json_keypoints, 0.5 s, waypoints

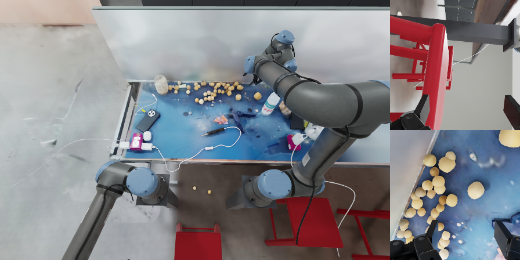R 623 -256 185, 11 30 -95, -84 -48 -24, 67. L -379 303 -295, 44 -90 -2, 9 2 100, 87. Camera -142 42 952, 47 2 -88, 2 -100 -1
{"right": {"points": [610.4, -291.7, 298.5, 660.0, -235.7, 195.2, 586.8, -277.0, 174.0]}, "left": {"points": [-431.6, 410.4, -292.4, -374.0, 303.9, -241.5, -383.8, 301.4, -348.0]}}

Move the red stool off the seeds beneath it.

{"right": {"points": [609.6, -291.8, 298.9, 659.5, -235.9, 195.8, 586.8, -276.7, 174.4]}, "left": {"points": [-442.1, 339.2, -353.4, -384.3, 233.4, -301.3, -390.6, 231.5, -408.2]}}
